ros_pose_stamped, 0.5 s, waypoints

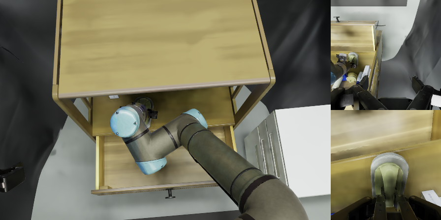R 615 82 207, 44 -8 -90, 20 98 1, 16. L 372 364 574, 46 -1 -89, 1 100 0, 87. Camera 257 24 1170, 34 -3 -94, -8 -100 0
right_pose: {position: {x: 0.6152, y: 0.0815, z: 0.2071}, orientation: {x: 0.100, y: 0.968, z: -0.020, w: 0.227}}
right_gripper: {position: 0.0160}
left_pose: {position: {x: 0.3724, y: 0.3644, z: 0.5737}, orientation: {x: 0.003, y: 0.972, z: -0.002, w: 0.235}}
left_gripper: {position: 0.0874}

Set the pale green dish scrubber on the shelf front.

right_pose: {position: {x: 0.6176, y: 0.0815, z: 0.2003}, orientation: {x: 0.104, y: 0.968, z: -0.021, w: 0.228}}
right_gripper: {position: 0.0442}
